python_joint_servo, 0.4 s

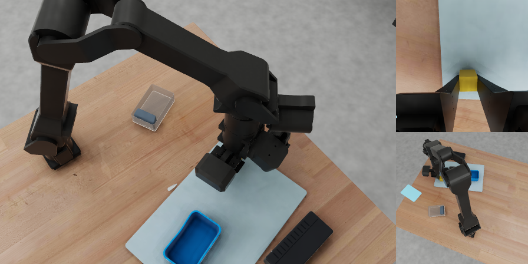R joints 49 111 74 -54 0 31, 229 259 23, 1 0 -100, 30 -95 0, 20. Camera 437 14 709, -38 29 -88, 61 80 0
arm.servo_j([0.849, 1.930, 1.299, -0.935, 0.006, 0.544])
arm.gripper.move(0.020)

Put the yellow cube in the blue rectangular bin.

arm.servo_j([0.850, 1.878, 1.428, -1.118, 0.006, 0.545])
arm.gripper.move(0.014)
